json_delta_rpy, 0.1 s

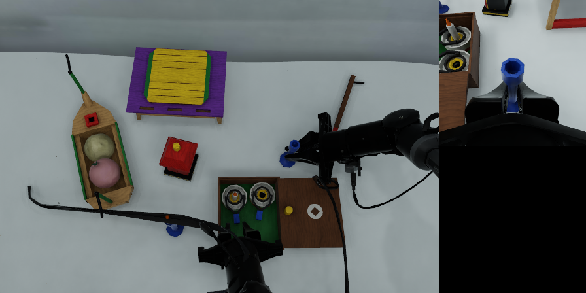R 443 -120 44, 3 76 -64, 100 -5 0, 11. L 276 -9 54, 63 8 -78, 14 -99 1, 24. Camera 163 18 791, 36 2 -93, 6 -100 0

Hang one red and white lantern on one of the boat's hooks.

{"right": {"grip": 0.00}, "left": {"position": {"x": 0.1, "y": -0.1, "z": -0.4}, "grip": 0.25}}
